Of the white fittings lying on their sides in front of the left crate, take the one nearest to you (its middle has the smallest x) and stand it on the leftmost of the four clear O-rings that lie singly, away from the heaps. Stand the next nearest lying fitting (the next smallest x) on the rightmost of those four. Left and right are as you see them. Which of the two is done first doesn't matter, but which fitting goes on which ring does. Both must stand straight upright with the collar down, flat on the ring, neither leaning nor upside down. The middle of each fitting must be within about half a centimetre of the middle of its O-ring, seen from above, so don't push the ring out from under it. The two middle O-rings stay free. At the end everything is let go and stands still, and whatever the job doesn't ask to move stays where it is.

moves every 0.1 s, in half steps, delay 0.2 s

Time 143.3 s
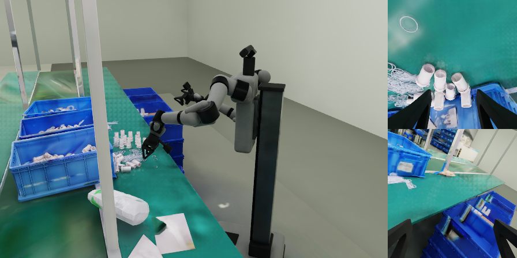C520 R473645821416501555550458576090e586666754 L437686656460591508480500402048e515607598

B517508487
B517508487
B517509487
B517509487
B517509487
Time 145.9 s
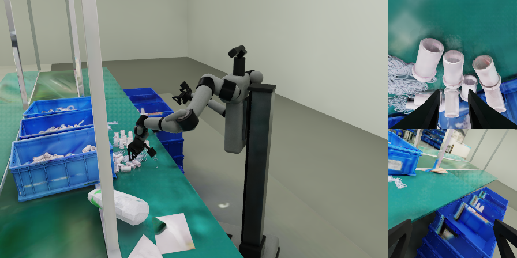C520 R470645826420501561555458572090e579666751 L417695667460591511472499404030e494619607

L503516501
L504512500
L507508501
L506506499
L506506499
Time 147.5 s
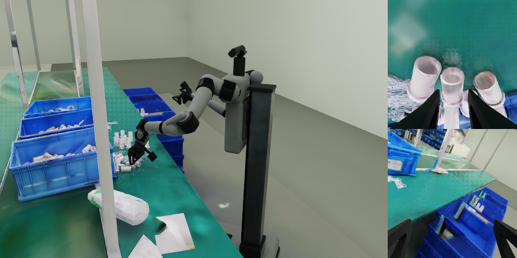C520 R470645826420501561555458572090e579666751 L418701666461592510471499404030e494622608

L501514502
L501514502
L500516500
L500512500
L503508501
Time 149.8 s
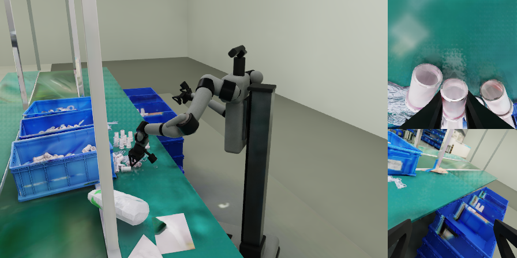C520 R470645826420501561555458572090e578666751 L418703668463592512472501404023e494624610

L492454506526464469490
L494462516529462466490
L497466529531462465490
L497472538532462467490
L494474542532462467490
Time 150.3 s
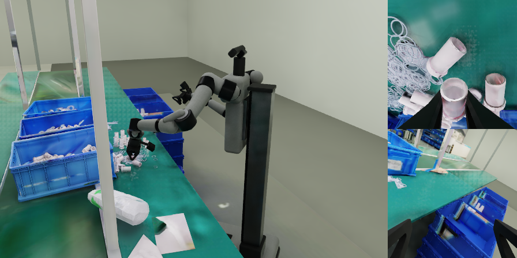C520 R470645826421501561555458572089e579666751 L418695670482595525503526403023e491620610

L494478546531462465490
L493480551531460465490
L496482558533462466490
L498486557533462464490
L500496556530462463490
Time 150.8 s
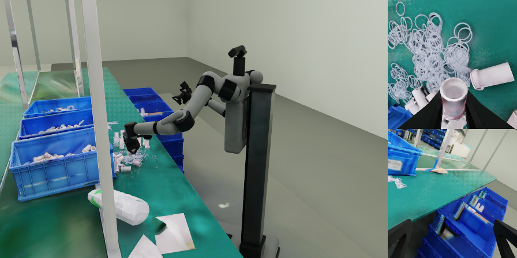C520 R470645826421501561555458572089e578666751 L418690682498588548545544422023e489622615

L503500558530462463490
L505500557532462463490
L504500555534462462490
L501498554535462464490
L500496552533462466490
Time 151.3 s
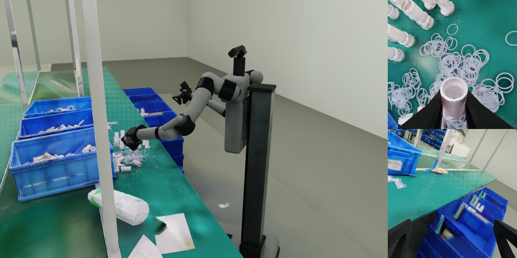C520 R470645826421501561555458572089e578666751 L418690694503573569578541453023e490628618

L500498546533462466490
L499500539535462464490
L500504530534462462490
L502504525533462464490
L501510517522474475490
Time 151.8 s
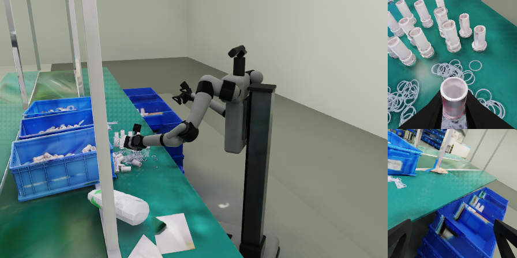C520 R470645826421501561555458572089e578666751 L417691707493547588599517499023e494638621

L501514513513486486490
L496510506508494494490
L496508502
L497504499
hold
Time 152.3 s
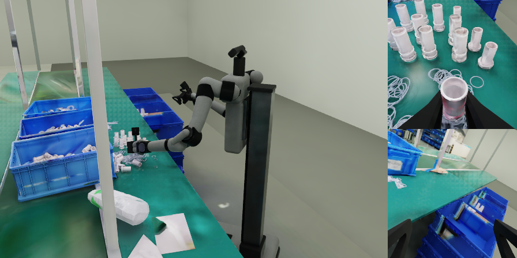C520 R470645826421501561555458572089e578666751 L417695710485537592599500516023e498644623

L498494501
L497494499
L497494499
L499494498
L497492499
L497492499
L500492500
L500492500
L499494498
L500494500
L498494501
L497494499
L499492498
L498492501
L497494499
L497494499
L500492500
L500492500
L499494498
L497494499
L497494499
L499492498
L500492500
L507494517
L516492532
L522492543
L525496544
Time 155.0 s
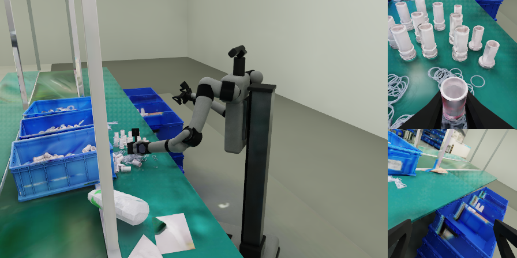C520 R470645826421501561555458572089e578666751 L418696712484536592599500517023e498645624

L520498537
L517496534
L514496527
L511500521
L510502518
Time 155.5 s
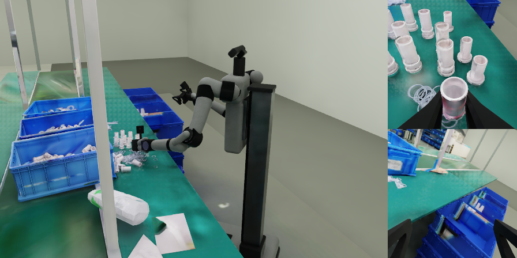C520 R470645826421501561555458572089e578666751 L422695720485536592599500516023e499647626

L508504514
L507506512
L507506512
L505510507
L503510501
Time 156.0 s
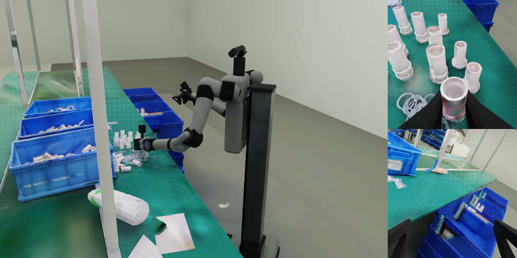C520 R470645826421501561555458572089e578666751 L425696725485535592599501516023e499648628

L500506500
hold
hold
hold
hold
